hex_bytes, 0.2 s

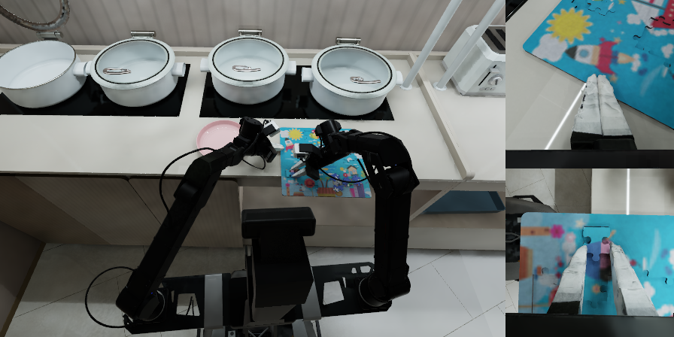R 148 787 498, -67 74 2, 3 0 100, 26. L 109 794 611, 76 50 41, 47 1 -88, 0. Camera 809, 0 84 55, 100 0 0

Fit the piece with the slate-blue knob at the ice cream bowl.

7EF7FE838800800800CE1800800800800800800FFF
